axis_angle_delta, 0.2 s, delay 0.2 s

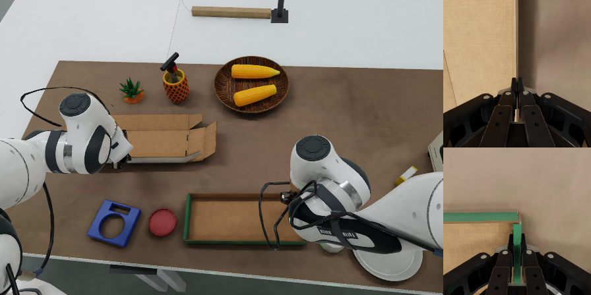R 368 -128 23, 2 -6 -100, 7 -100 7, 10. L 480 420 61, 17 1 -99, -98 -7 -17, 4. Camera -4 16 949, 52 10 -85, 10 -99 -6

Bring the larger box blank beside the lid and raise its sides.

right position: 0.0 0.0 0.0; gripper: 0.0
left position: 0.0 0.1 0.2; rotation: 0.22 -0.98 0.04 0.2; gripper: 0.0
